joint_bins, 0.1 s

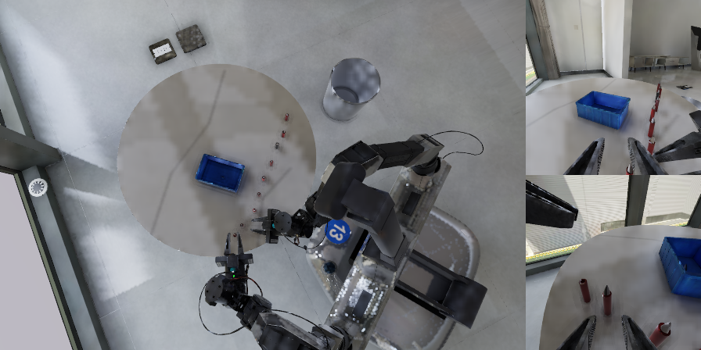R joints 67 132 -92 -29 -46 -6, 348 152 486, 73 35 -59, 44 -90 1, 25. L joints 2 81 -37 -39 -50 28, 382 214 561, 54 -75 -38, -81 -58 2, 23. Camera 313 165 1508, 9 -16 -98, -86 -51 0

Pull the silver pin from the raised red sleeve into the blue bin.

127 129 127 129 128 128 71 128 128 128 128 128 128 58
